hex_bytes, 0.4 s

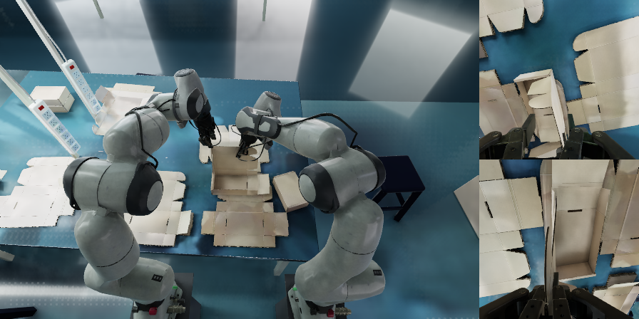R 7 986 699, -36 92 -14, -1 -16 -99, 3. L -113 902 710, 20 98 -7, 21 3 98, 45. Camera 1170, 1 83 56, 100 -1 0

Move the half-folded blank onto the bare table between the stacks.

800800800800800800FEE76281F80C8D497867F896
